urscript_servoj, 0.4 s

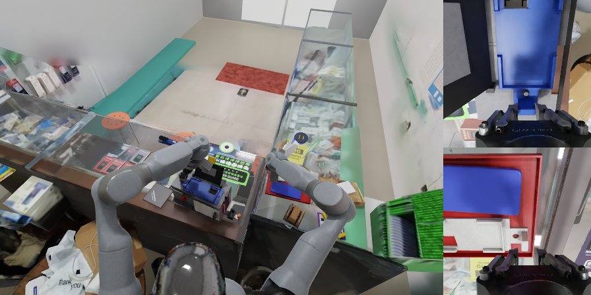R joints -132 -51 69 74 -25 24 -37, 685 -401 66, 47 -17 -87, 33 94 -1, 25. L joints 120 85 -73 -72 -37 20 78, 567 93 184, 16 29 -94, -88 48 0, 26. Camera -105 -49 1154, 67 -5 -74, -6 -100 1
servoj([-2.2951, -0.8940, 1.2038, 1.2947, -0.4417, 0.4244, -0.6473]) # right
rq_move(193) # right
servoj([2.0911, 1.4855, -1.2738, -1.2566, -0.6448, 0.3474, 1.3555]) # left
rq_move(190) # left

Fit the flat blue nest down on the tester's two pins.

rq_move(191) # right
servoj([2.0925, 1.4834, -1.2715, -1.2582, -0.6450, 0.3465, 1.3508]) # left
rq_move(142) # left
